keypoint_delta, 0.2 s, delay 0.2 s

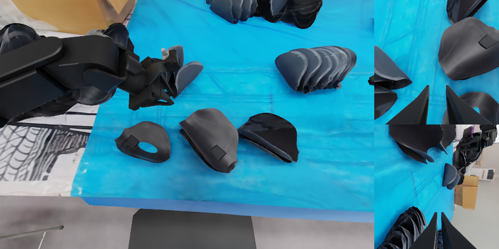R 423 270 272, -88 45 17, -43 -89 13, 6. L -45 322 263, 61 78 17, 9 15 -99, 23. Base. Camera 451, 0 86 50, 100 0 0

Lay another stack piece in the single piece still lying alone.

R500500500502504499498496501 L496501507502498520477505524 B500500500
